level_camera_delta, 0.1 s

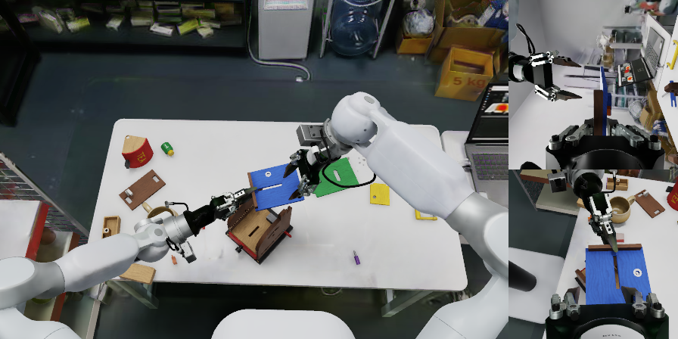R 67 975 456, -41 91 -8, -18 0 98, 62. L -20 1026 470, 89 -9 45, 10 99 0, 18. Camera 1338, -2 89 46, 100 2 0

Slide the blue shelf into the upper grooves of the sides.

R502499483511502503501 L471512478499495501482
